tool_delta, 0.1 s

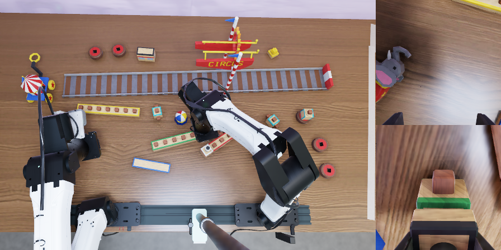R 67 855 228, -1 100 0, 27 0 -96, 31. L -269 742 164, -7 91 41, 98 -2 20, 47. Camera 912, 2 96 28, 100 -2 0

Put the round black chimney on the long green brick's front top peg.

R503507515496503500469 L500500500500500500501
